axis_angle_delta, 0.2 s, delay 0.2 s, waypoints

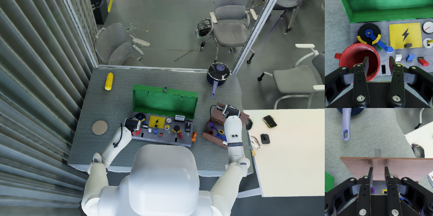R 542 -400 204, 49 -20 -85, -40 -92 -1, 26. L 446 137 162, 40 -7 -91, -17 -99 0, 43. Camera -22 -19 1273, 47 2 -88, 5 -100 1

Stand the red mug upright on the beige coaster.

right position: -4.7 1.9 2.4; rotation: -0.92 -0.27 0.27 0.5; gripper: 2.6
left position: -0.1 0.0 -0.1; rotation: -0.52 0.84 0.13 0.5; gripper: 4.2
